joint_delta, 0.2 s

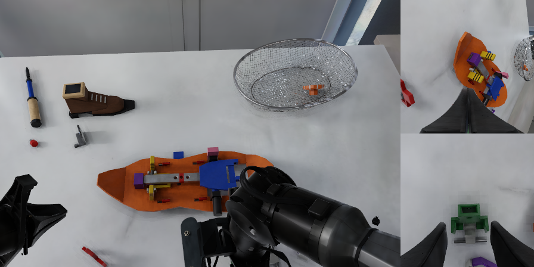R joints 47 99 -61 2 57 -53, 216 -75 91, 0 1 -100, 99 12 0, 43. L joints 7 71 -27 -70 40 10, 273 211 154, 56 -49 -67, 50 -44 74, 0. Camera 83 -6 643, 56 -2 -83, -3 -100 0

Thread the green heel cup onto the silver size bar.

R501503501498494494501
